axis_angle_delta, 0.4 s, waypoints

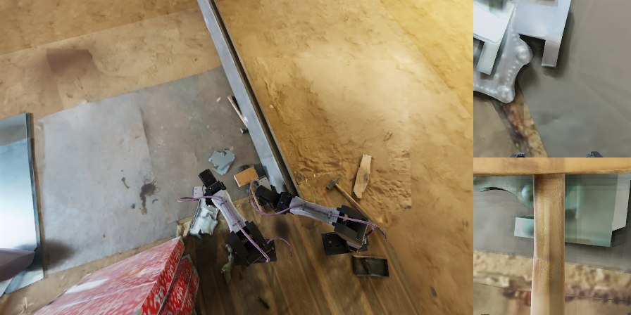R 276 162 145, 38 26 -89, 35 -93 -12, 49. L 275 418 196, 2 25 -97, 99 -12 -1, 22. Camera 147 304 1204, 30 -3 -95, -10 -100 0

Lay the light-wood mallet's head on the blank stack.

done
